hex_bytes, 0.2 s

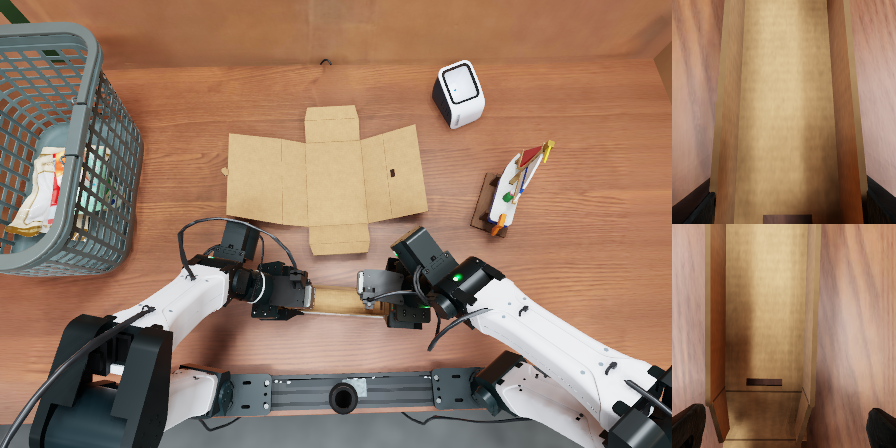R 104 748 110, -34 94 5, 5 -4 100, 75. L -75 779 110, 63 77 -5, -7 0 -100, 53. Camera 793, 0 95 33, 100 0 0

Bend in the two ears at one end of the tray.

7C27AD7CD8327BD8302D57DF80E8067FD7AA7FA7C2
